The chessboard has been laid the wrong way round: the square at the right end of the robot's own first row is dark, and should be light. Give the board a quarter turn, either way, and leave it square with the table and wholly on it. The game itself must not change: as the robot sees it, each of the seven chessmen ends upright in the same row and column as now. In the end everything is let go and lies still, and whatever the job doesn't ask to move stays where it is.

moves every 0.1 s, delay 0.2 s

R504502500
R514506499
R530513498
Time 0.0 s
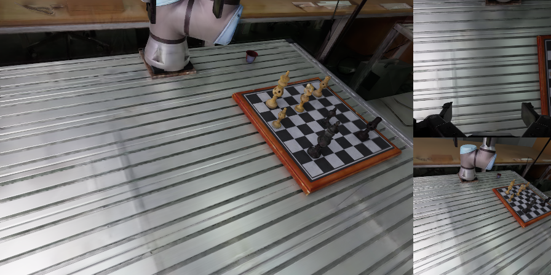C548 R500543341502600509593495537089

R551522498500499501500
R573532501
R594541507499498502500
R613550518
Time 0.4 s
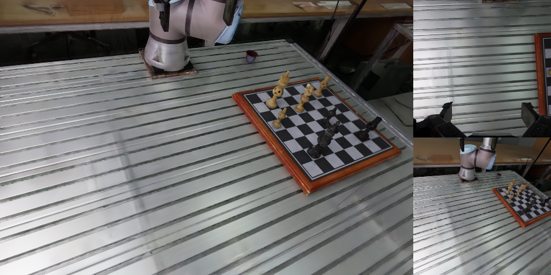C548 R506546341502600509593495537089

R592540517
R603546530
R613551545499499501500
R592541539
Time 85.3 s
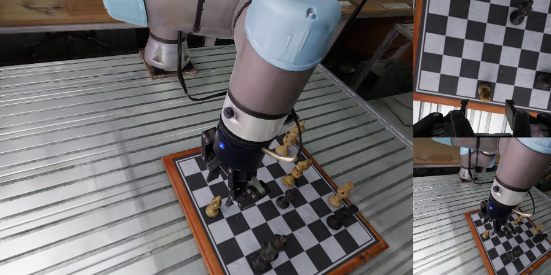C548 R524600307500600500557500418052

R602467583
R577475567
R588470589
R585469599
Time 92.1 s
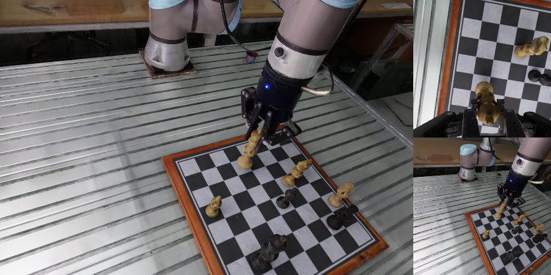C548 R538595333500600500557500418028

R477500494
R489500498
R495500500
hold
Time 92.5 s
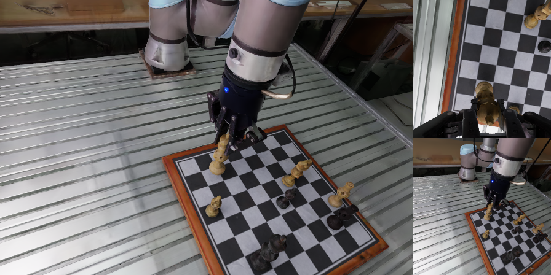C548 R524595329500600500557500418028

hold
hold
R502500500
R502500500
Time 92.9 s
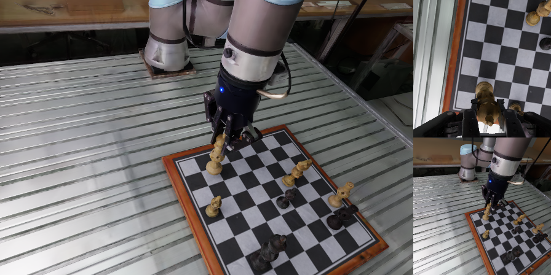C548 R523595329500600500557500418028

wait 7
R499506500
R499512500
R500518500
R500521501
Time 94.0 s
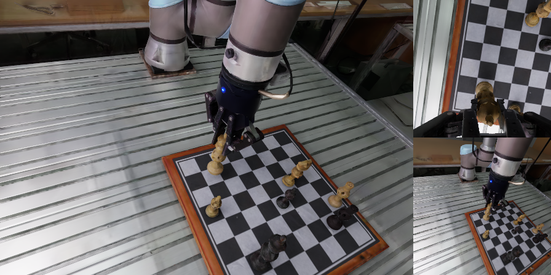C548 R523595329500600500557500418028

R500517501500500500523
R500512501500500500523
R500507501500500500523
R500504501500500500523
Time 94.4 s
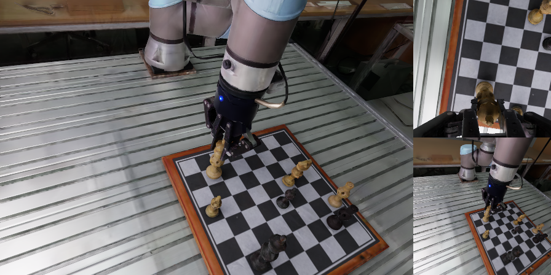C548 R523599329500600500557500418028

R500502501500500500517
hold
hold
hold
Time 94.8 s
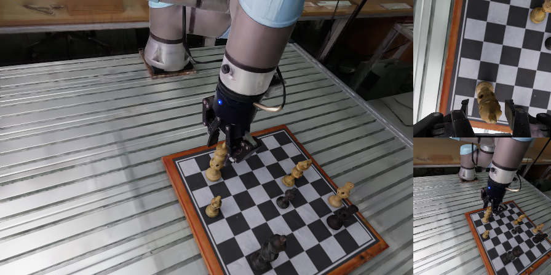C548 R523601329500600500557500418051

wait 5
R500493499
R500487499
R500482499
R500479500
R500478500
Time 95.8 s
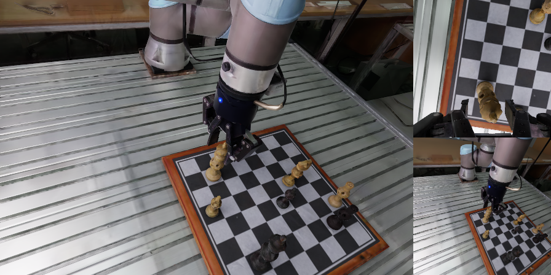C548 R523600329500600500557500418051

R500477500
R499476500
R499476500
R499476500
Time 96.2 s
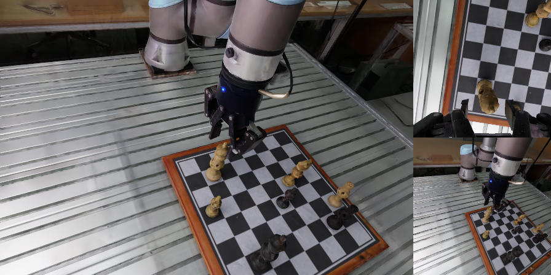C548 R523594329500600500558500418051

R500476500
R499476500
R499477500
R499483500
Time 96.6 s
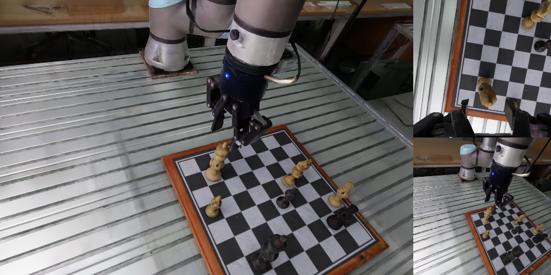C548 R523588329500600500558500418051

R499488500
R499494499
R499497499
hold
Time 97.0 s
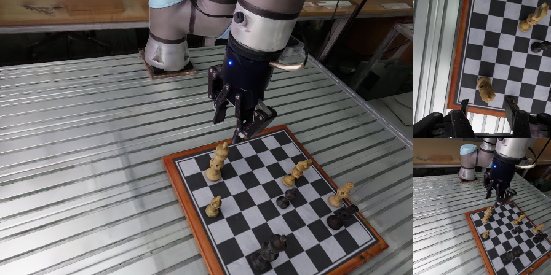C548 R523584329500600500558500418051

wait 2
R506502499
R522506496500503500500
R545511493500505500500
R572518492500508500500
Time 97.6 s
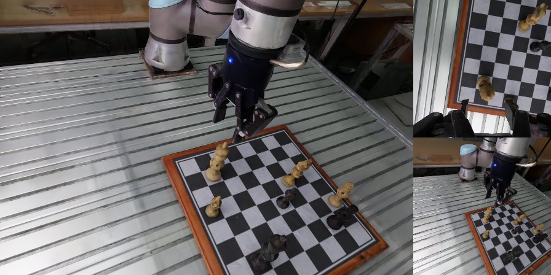C548 R524583329500600500557500418051

R595524494500510500500
R610529498500512500500
R615531504500512500500
R607530509500511500500
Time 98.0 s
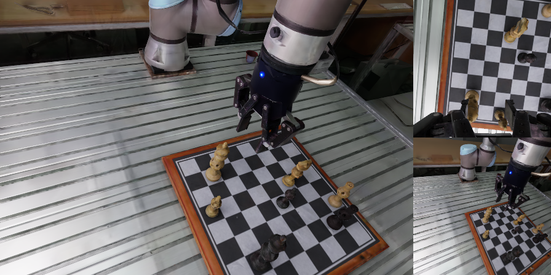C548 R538587327500600500552500415051

R586525511500509500500
R558518510500506500500
R535512507500503500500
R519507504
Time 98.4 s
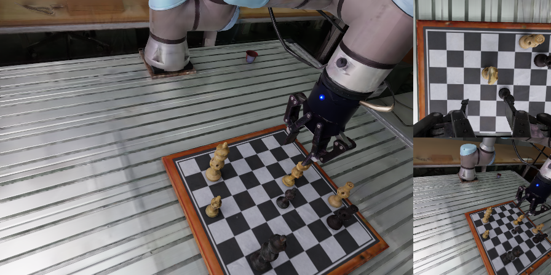C548 R563593328500600500544500410051

R509504502
R505502501
R503501501
R502501501
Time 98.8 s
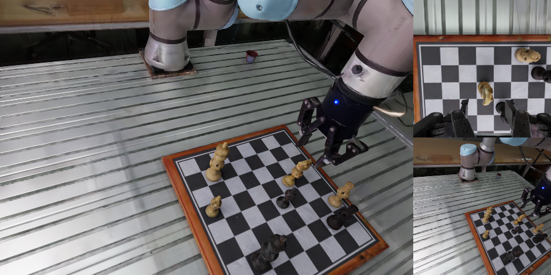C548 R569595329500600500542500409051

hold
hold
hold
hold
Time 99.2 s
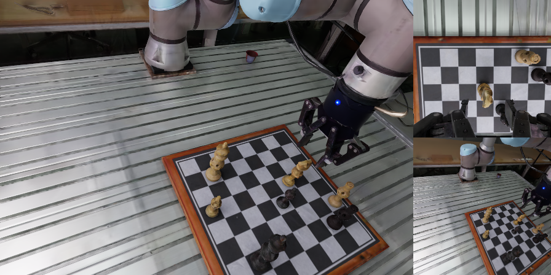C548 R570595330500600500543500410051

hold
R499506500
R499512499
R499518499
R499520499
R499522499
R499523499
R499524500
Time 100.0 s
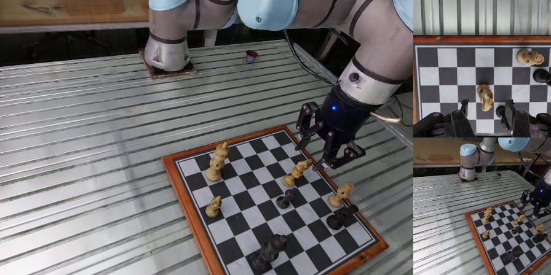C548 R570599329500600500543500410051

R499522500
R499522500
R499522500
R499521500
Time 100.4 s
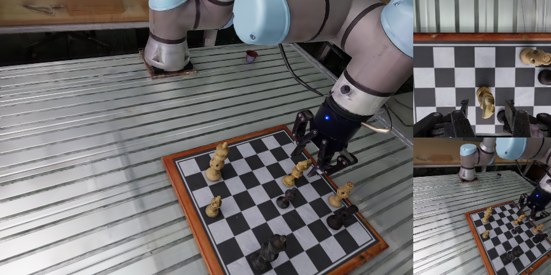C548 R570604329500600500543500410051

R499520500
R499518500
R499513500500500500460
R499509500500500500460
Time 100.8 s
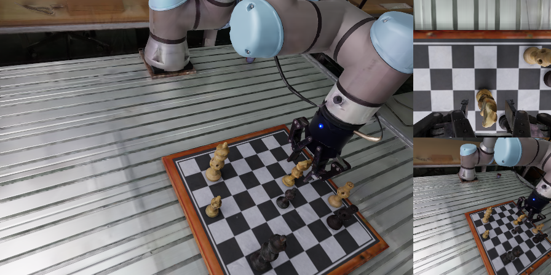C548 R570609329500600500543500410051

R499505500500500500460
R499503499
R499501499501501500462
R499501499501501500475
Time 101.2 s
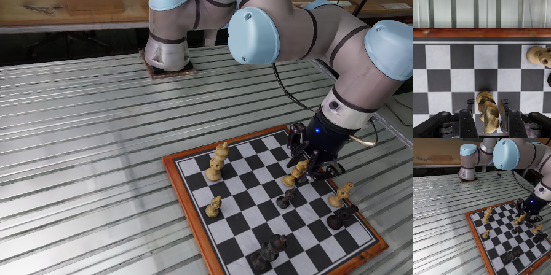C548 R570612329500600500543500410031

R499501500501501500475
R499501500500500500475
hold
hold
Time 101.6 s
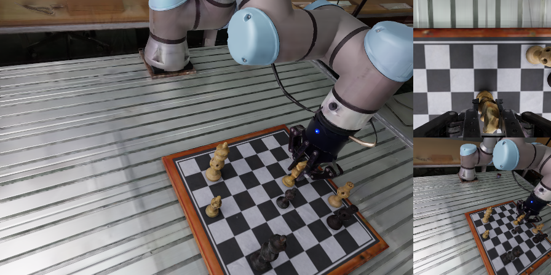C548 R570612329500600500542500409024

hold
hold
R499494501
R499488501
R499483501
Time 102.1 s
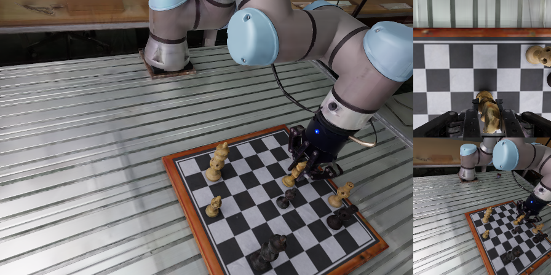C548 R570612329501600500543499410024

R500478500
R500475499
R500475499
R500480499
